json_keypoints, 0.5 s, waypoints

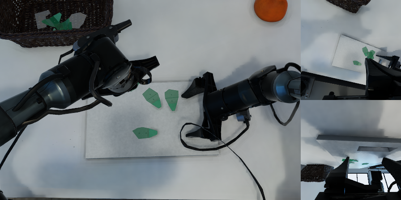R 251 -66 26, -6 65 -75, -100 -9 0, 95. L 276 82 158, 21 -3 -98, 41 -90 12, 1. Camera 4 -4 851, 32 4 -95, 3 -100 -3
{"right": {"points": [257.7, -144.3, 116.3, 308.0, -60.8, 25.7, 193.4, -70.9, 25.7]}, "left": {"points": [250.6, 85.0, 274.8, 280.5, 71.9, 158.8, 271.6, 91.3, 156.3]}}

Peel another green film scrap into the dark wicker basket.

{"right": {"points": [251.5, -152.0, 97.8, 300.0, -77.5, -1.1, 185.7, -85.0, 3.6]}, "left": {"points": [359.8, 197.4, 294.6, 410.0, 185.4, 185.8, 404.3, 204.3, 182.9]}}
